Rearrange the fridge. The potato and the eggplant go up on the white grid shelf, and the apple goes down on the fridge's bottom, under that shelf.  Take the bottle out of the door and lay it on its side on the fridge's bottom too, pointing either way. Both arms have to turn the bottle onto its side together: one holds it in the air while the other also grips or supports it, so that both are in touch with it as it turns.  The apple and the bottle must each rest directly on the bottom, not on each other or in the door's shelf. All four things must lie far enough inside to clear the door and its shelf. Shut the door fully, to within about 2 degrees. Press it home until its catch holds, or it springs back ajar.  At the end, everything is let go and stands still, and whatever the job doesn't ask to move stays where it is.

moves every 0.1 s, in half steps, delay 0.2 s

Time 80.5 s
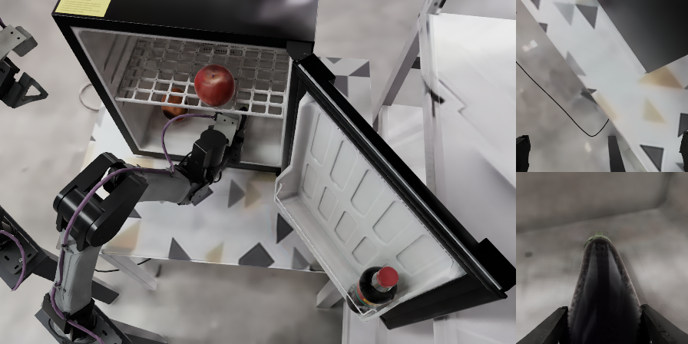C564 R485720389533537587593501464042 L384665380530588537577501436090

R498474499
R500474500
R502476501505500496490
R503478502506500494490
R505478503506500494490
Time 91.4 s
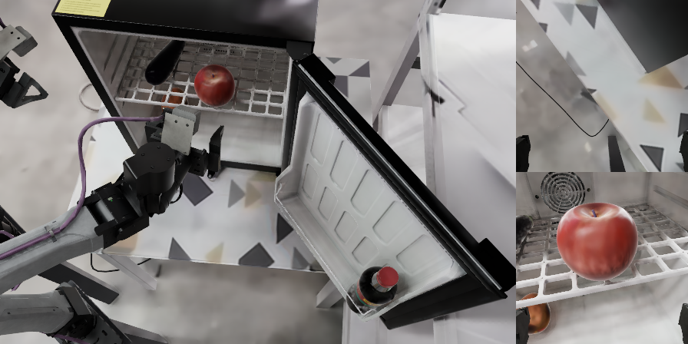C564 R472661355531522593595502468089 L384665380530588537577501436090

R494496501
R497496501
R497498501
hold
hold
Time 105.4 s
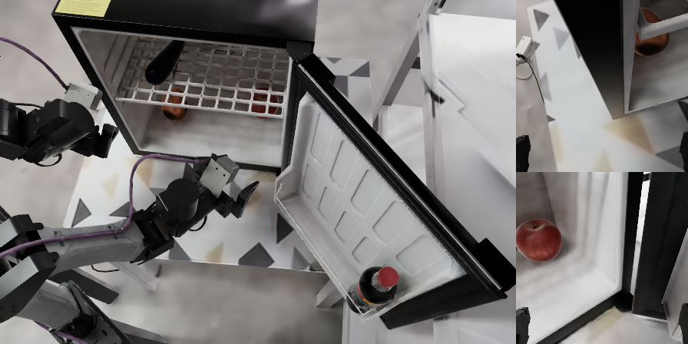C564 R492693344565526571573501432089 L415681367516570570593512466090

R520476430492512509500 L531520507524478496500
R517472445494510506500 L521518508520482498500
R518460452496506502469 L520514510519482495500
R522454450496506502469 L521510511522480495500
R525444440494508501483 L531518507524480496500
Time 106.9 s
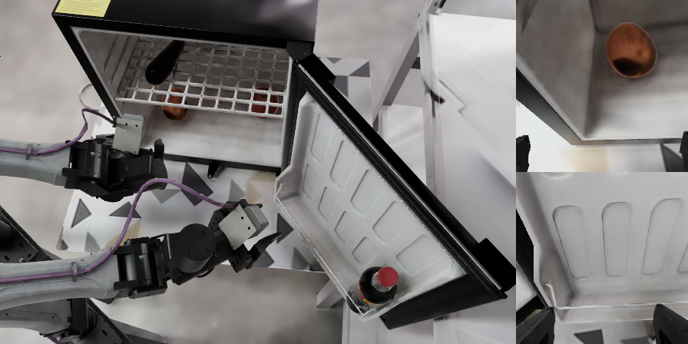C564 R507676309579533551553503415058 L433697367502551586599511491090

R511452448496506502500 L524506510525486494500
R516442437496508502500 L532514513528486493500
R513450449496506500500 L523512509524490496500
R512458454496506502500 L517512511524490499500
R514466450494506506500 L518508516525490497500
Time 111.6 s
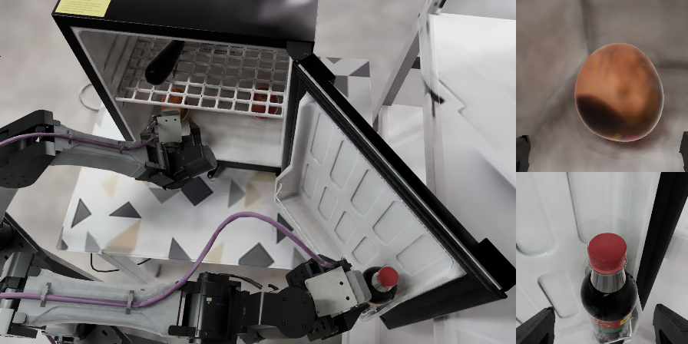C564 R541661279587539531533501406058 L444716393482526595598505517090

R546500512501506494500 L516508543495504492500
R541500509503504495500 L517508534495506492500
R537502509503504495500 L518508532496508491500
R538502507503504495500 L516508531497508493500
R534504509503502495500 L513512529497506493500
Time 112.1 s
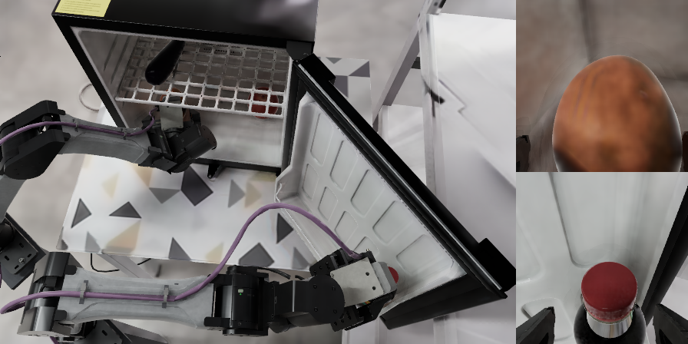C564 R550663282587539530533500406058 L442719403479528594598505520090

R534504509503502495500 L513512529497506493500
R525500506503502495500 L515510518497506493500
R518496504503502495500 L515506509497506493500
R511494505503502495460 L515504502497506493460
R510492504503502495460 L516504501497506493460
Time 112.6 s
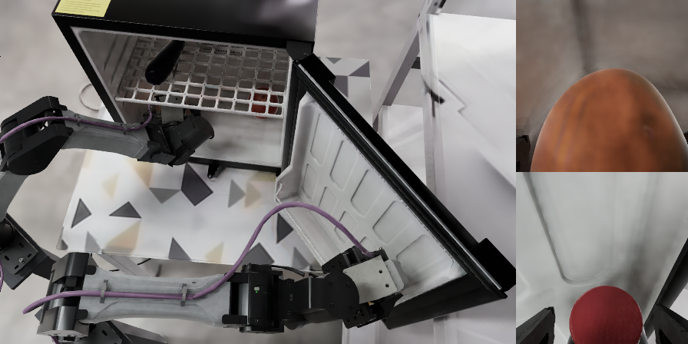C564 R555665283587539530533500405058 L442720408480528594598504520090

R510494504505502496461 L513504501497506493460
R510494504503502495465 L513504501497506493460
R510494504503502495465 L512504500496504495460
R508492502502500497465 L510504499498504496460
R505494503 L507504500
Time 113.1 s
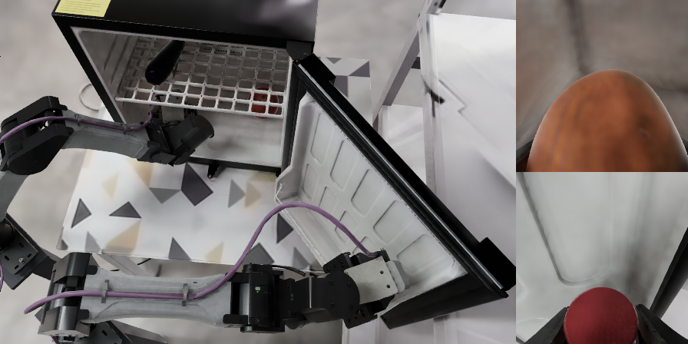C564 R555665283588538529532500405036 L443720408481529594598503519068

R502494501 L506504499
R498472499 L504498498
R497448498 L501492498
R497422498 L501486498
R491400499 L501480498
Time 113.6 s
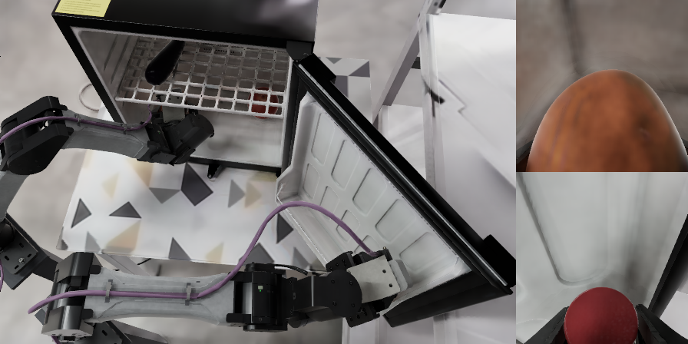C564 R557665283588538529531501405036 L444720409482529594598502518068

R489386498502500489490 L501476498
R489388498501500484490 L501476498
R491386499500500481490 L501472498
R494392499499498478490 L501468498
R496398500499498478490 L501466498
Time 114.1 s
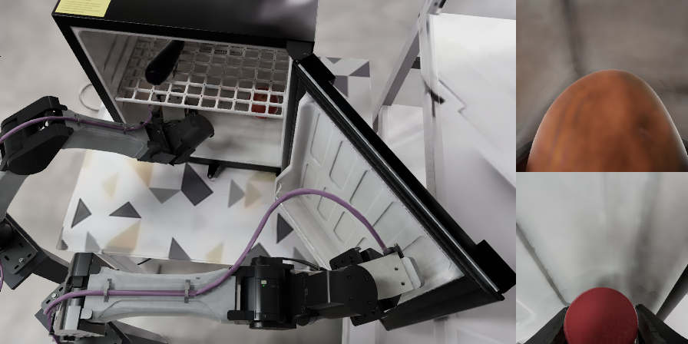C564 R556660283585545529530504405036 L444720409482529594598502518068

R494402499499498478490 L501462498
R494402499499498478490 L501462498
R494400499499498478490 L500460500
R493398500500498477490 L500458500
R491394499499498476490 L500456500
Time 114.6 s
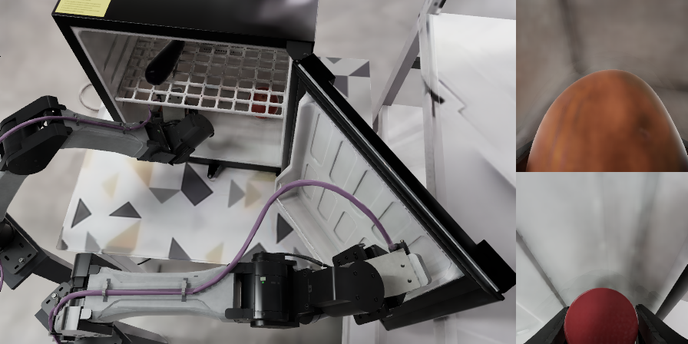C564 R557656283584546529530504405036 L444720408483530594598503517068

R491396499499498476490 L500454500
R493406500499498476490 L500454500
R493416500499498476490 L500454500
R493424500499498478490 L502454501
R493424500500498477490 L502454501
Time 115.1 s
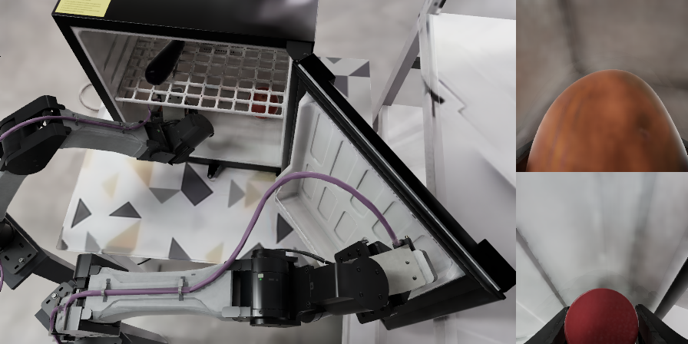C564 R557651283584546528530504405035 L444720408483531593599504517068

R494422499500498477490 L502454501
R496420500499498476490 L501454503505498496490
R496422500499498476490 L502456504507498493490
R496426500500498477490 L504466505507498493490
R496438500500498481490 L502480504505498496490
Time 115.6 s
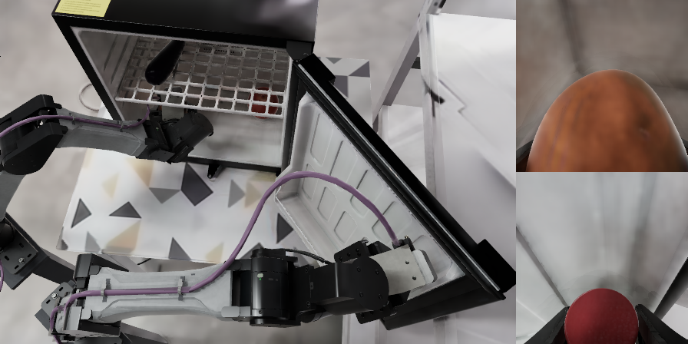C564 R557650283584545528530504405035 L443718408483532593599505516068

R493448500499498486490 L501494503
R490456501500498488490
R490466501499498490490
R493478500499498494490
R496492500
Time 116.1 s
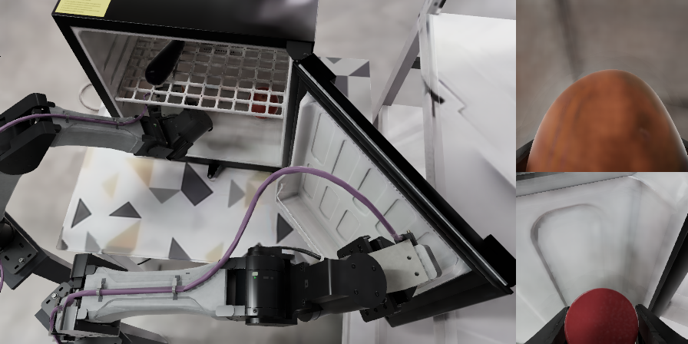C564 R557644283587539529531502405035 L444714408484531594599502516068

R500506500
R503514499 L498504499
R501512498 L498506499
R501512498 L500506500
R501512498 L500506500
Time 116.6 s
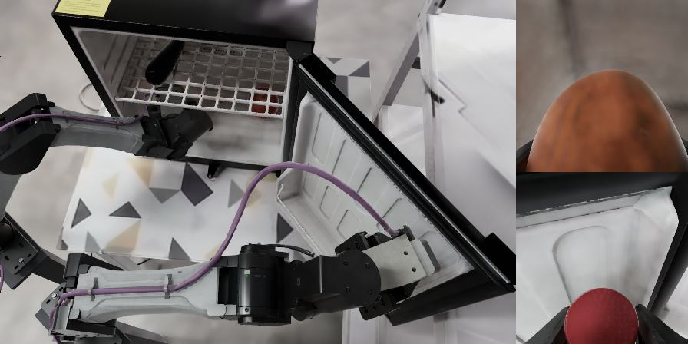C564 R556641284588536530532500405035 L444714408483530594599502517068

R503512499 L500506500
R503512499 L500506500
R501512498 L500506500
R501512498 L500506500
R502512501 L507504476502502501490
R502512501 L517504454503506502490
R500510500 L524502430505510503490
R501510498 L530502410505514503490
R501510498 L527500406506514501490
R503508499 L522486410507512500490
R503506499 L518472417508510498490
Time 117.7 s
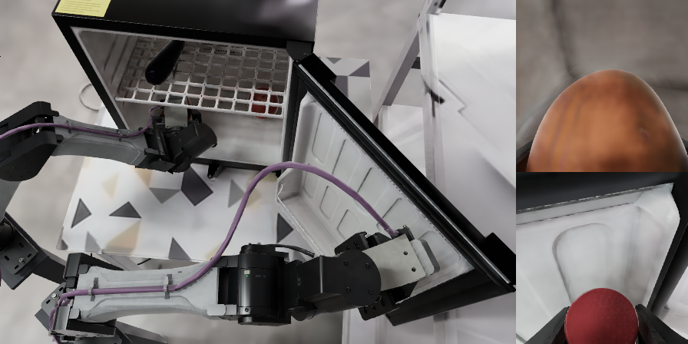C564 R556641284588537530532500405035 L449715399488528595599504511068

R503508499 L515462418508510498490
R503506499 L519438408511514497490
R503506499 L523420399511518497490
R503506499 L524400397511520497490
R503506499 L524390400508520498490
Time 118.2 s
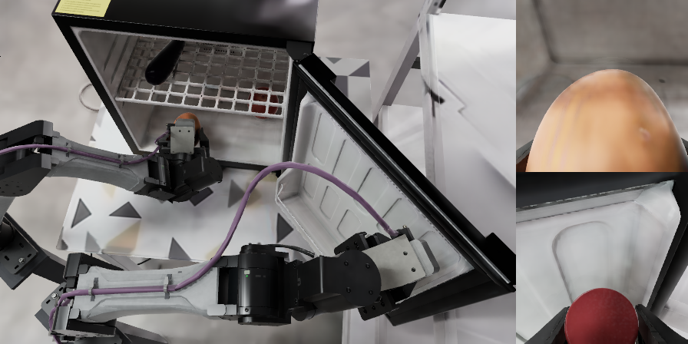C564 R556641284588537530532501405035 L456711382498523597600504501068

R503506499 L523384409509520501490
R503506499 L525380414508518502490
R503504499 L525374429505518503490
R503504499 L524370438505518503490
R503504499 L521374466502514504490
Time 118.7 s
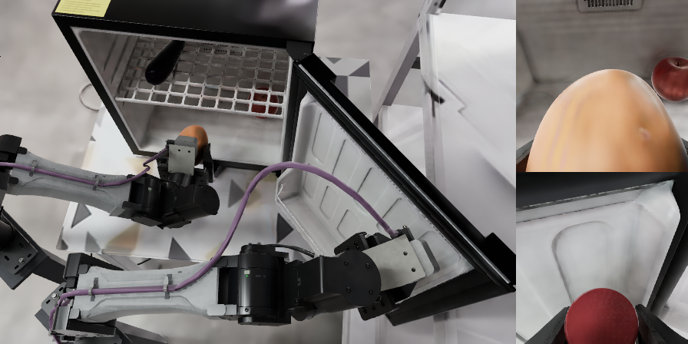C564 R556641283588537530532500405035 L465693362514518597599501486068

R503504499 L520380487501512506490
R503504499 L525388520499510506490
R503504499 L527396540495512509490
R502504501 L530418561492514509490
R502504501 L530440577492514509490
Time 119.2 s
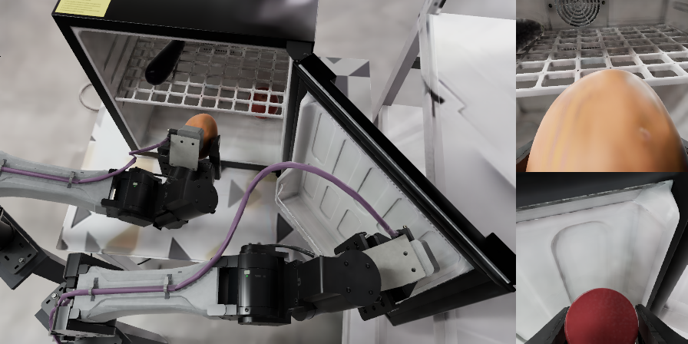C564 R556641283588537530532500405035 L472670357522515596598500478068

L531468568491514511490
L537494565489516510490
L546510566488518509490
L545530561488518512490
L543546567485518512490
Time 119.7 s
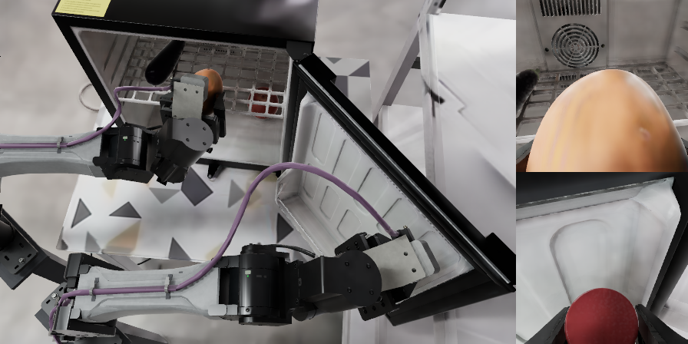C564 R556642283588537530532501405035 L475656372523518596597499477068

L541550567484520511490
L538546564485520509490
L531536541487518506490
L529530532490516505490
L529526525491516504490
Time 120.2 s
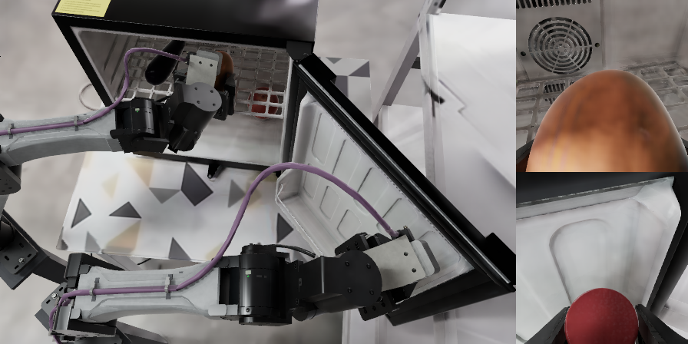C564 R556642283588537530532501405035 L479661387526525593596502473068

L531524526492514502490
L525526532492512502490
L521524523492510502490
L520528513493510503490
L522530506493510503490
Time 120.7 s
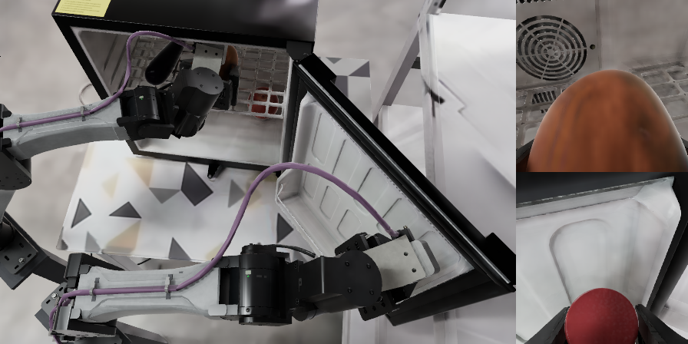C564 R556642283588537530532501405035 L481662393528528592595502470068

L522532506494510501490
L523536509494510501490
L520536513496508500490
L520536513496508500490
L520536510496508500516
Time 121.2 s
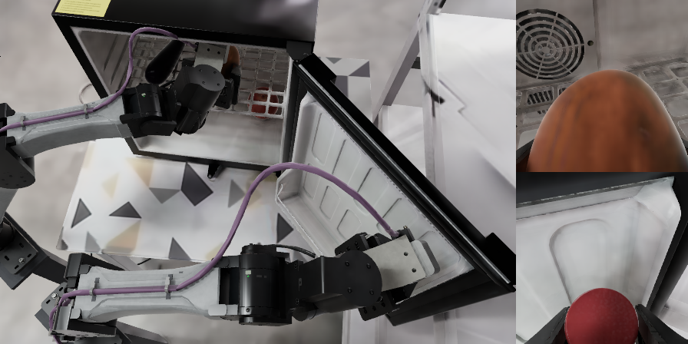C564 R556642283588537530532501405035 L482664394529529591595503469068

L520538505494508501516
L520536503494508501514
L518538502493508503500
L518538502493508503500
L518538502493508503500
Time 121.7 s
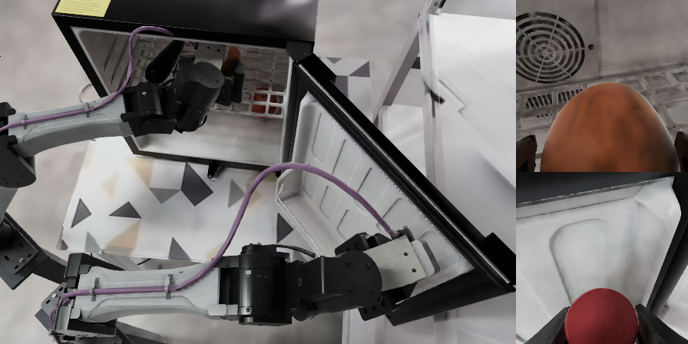C564 R556642283588538530532501405035 L482664395529528591595501469082

L515534502495506504500
L511526502496504502500
L504514500
L503504499
hold
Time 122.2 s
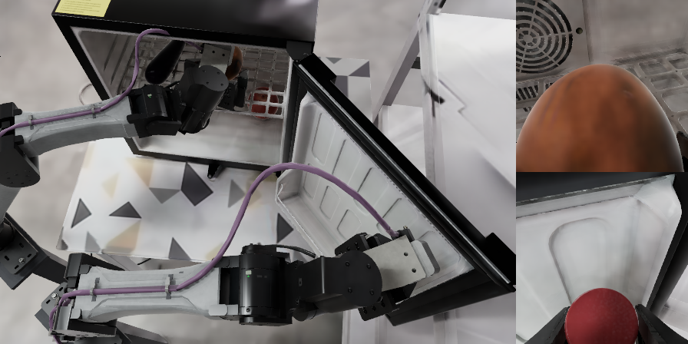C564 R556642283588538530532501405035 L484668396531531590594502466082

L498494499
L498494499
L498494499
L498494499
L498494499
L498496499
L498496499
L498496499
L490488478
L482482456
R486498492 L472474431502500501500
R474496481 L465468412501502503500
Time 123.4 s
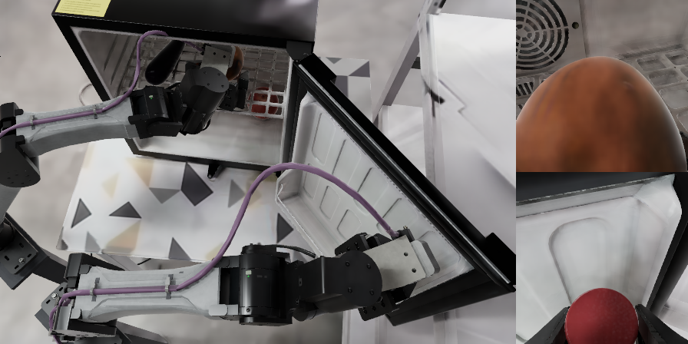C564 R556642283588538530532501405035 L484669396532531589594501466082

R465490481 L466464411
R449460476501500494490 L460466412504510498500
R437442473499500490490 L451466420504516493500
R434442473499498490490 L444464419506520490500
R431442486500496488490 L452468418507528488500
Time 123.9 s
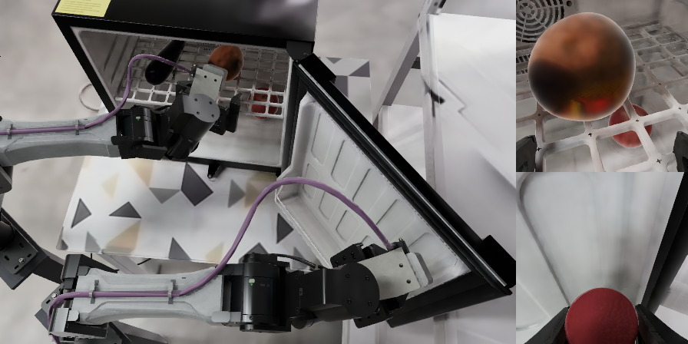C564 R554648281586542529531503405035 L480670381535533588592503462082

R430442499500494488490 L462472413509534485500
R434444508498492487490 L469472420508534484500
R428442526498490487490 L470472423507536481508
R420442538498488487490 L470478423510540480508
R421444541500488488490 L471478428509538482505
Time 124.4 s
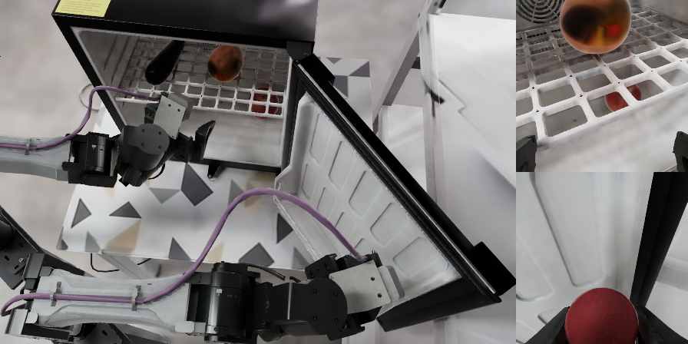C564 R545648277586543528530503405035 L468671366549529582585503448084

R416446552500488488490 L473472429510538480500
R416450563500486488490 L475466430509536477500
R410458569499486490490 L470474427511538479500
R413462569500488493490 L468476426511538479500
R414464562500490493490 L468478426511538479500
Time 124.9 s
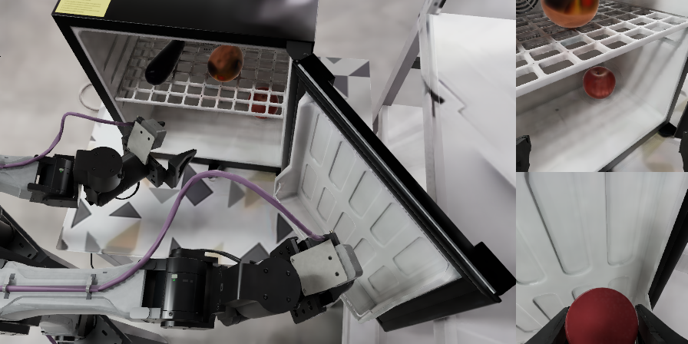C564 R531645285585542533535502406035 L459675354567524571573501431089

R418466557500492493490 L467478428511538479500
R440472536501496494490 L481470446507528481500
R441476534501498494490 L479472447507528481500
R438482539502498497490 L475476442510532480500
R425486550501496498490 L460490431512536481500
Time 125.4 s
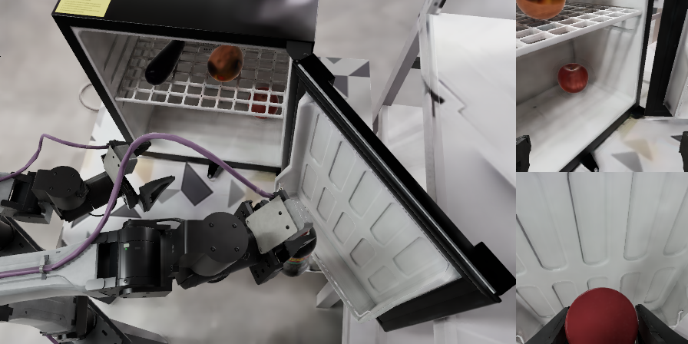C564 R518642298583540540543500410035 L452678343580516558559500419089

R441480539502496497490 L474482447508528484500
R437478537503496495490 L479474450509526482500
R434484535502496497490 L478474449507528481500
R425492541501496498490 L467486442509530482500
R442486533 L477482453507524485500
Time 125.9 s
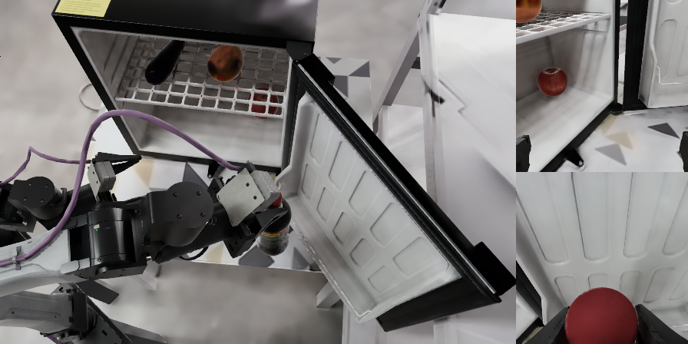C564 R507642307581539544548500412035 L446680335588510546546501411089

R440486533503496499490 L491474469506516487500
R438492532503498499490 L500468481503510488500
R427500538500498500490 L501474484504508490500
R443498528 L499478486502508492500
R444494526503498499490 L499480486501508494500
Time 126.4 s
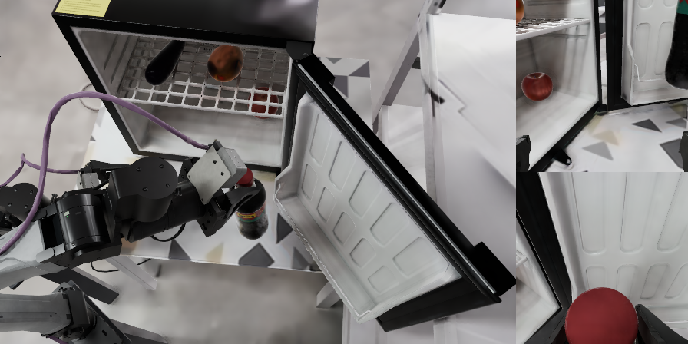C564 R496642317579538548553499415035 L442681330592505538538501407089

R442494525503498499490 L498484487500506496500
R432500531501498498490 L498490492
R446494523 L499498497
R444494522503498499490
R448496520503502499490
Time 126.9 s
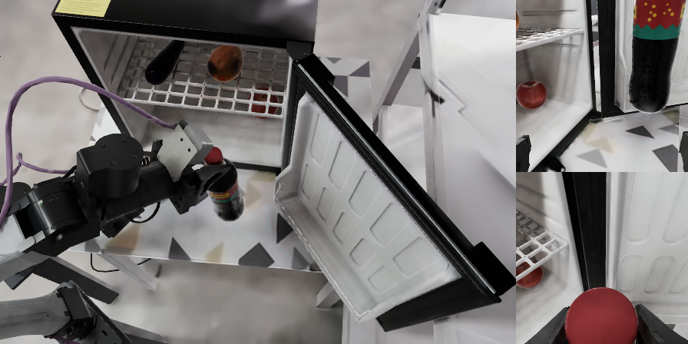C564 R483644327575538554559499420035 L442678328594502535535500406089

R446500519501502498490
R451500519
R460496511503502499490
R473494502501506498490
R479494496501506498490
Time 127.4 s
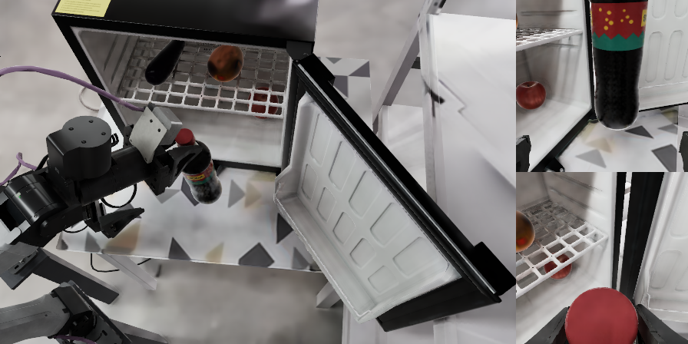C564 R472645335570538560565499424035 L442678328594502534534500406089

R480494495501506498490
R483494494501506498490
R483494494
R484494495503506499490
R485494493503504499490
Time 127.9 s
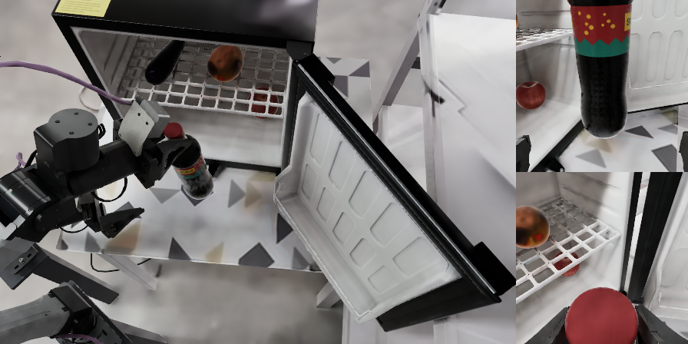C564 R468645338570538561566499425035 L442678328594502534534500406089

R486494492
R492492490501506498490
R496490488502506497490
R498490487502506497490
R499490486501506498490
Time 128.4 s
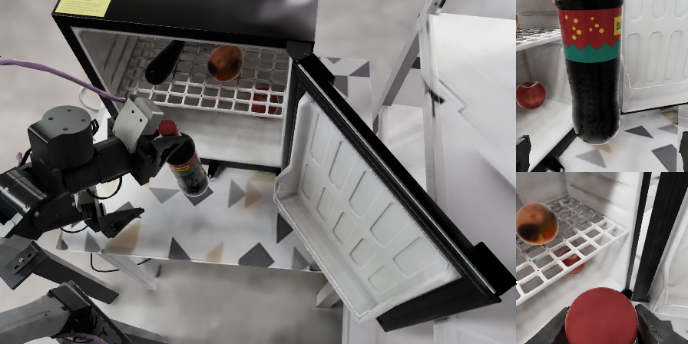C564 R465646340569538562567499426035 L442678328594502534534500406089

R499488486502506497490
R499486486502506497490
R498488487502506497490
R498492492
R499498497
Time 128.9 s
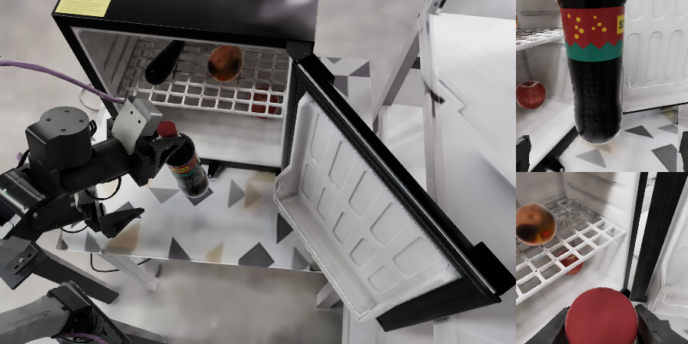C564 R465645339570537561566499425035 L442678328594502534534500406089

hold
hold
hold
L518500509
L536500518
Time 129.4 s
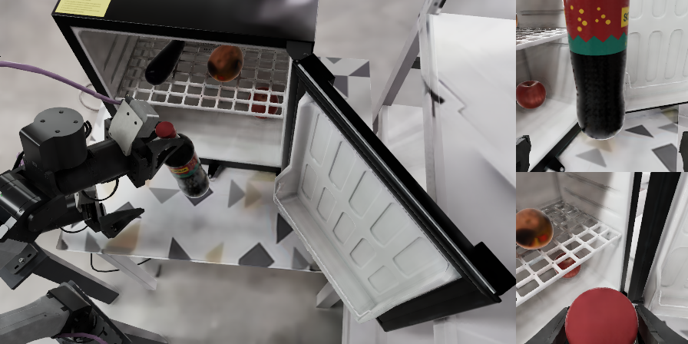C564 R465644338572536560564499423035 L442678328594502534534501406089

L561498526
L579482532
L587466530500504488500
L587464526501504487500
L577468519500506488500
L568472516502506489500
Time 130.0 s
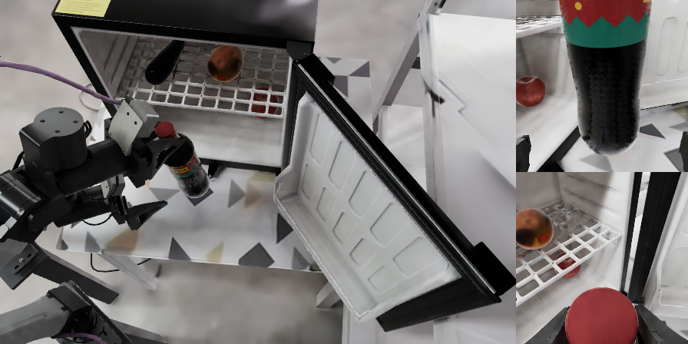C564 R465644338572536560564499423035 L453682334593507536536502407089

L554474515502504489500
L548476513501502491500
L545480511501502491500
L544478513501502491500
L533482511501502494500
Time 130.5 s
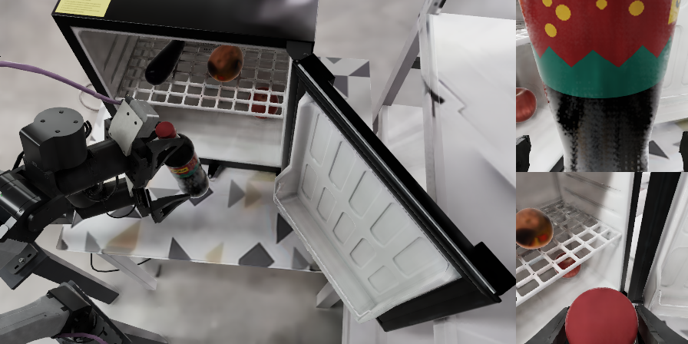C564 R465644338572536560564499423035 L464681336594506535535501406089

L523482509501502494500
L514482504501502494460
L514484504501500494460
L513484506501500494460
L514484504501500494460
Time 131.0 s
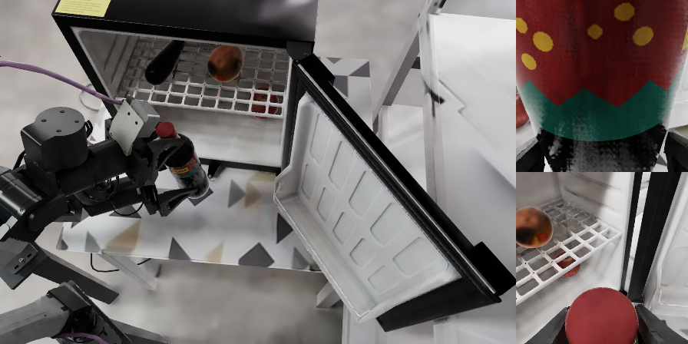C564 R465644338572536560564499423035 L467681337594505534534501406066

L512484503501500494460
L509486505500500496460
R498504499504498509490 L502490508503500502490
R502506497508498514490 L498494508507500507490
R505508491513498525490 L489494510513500517490
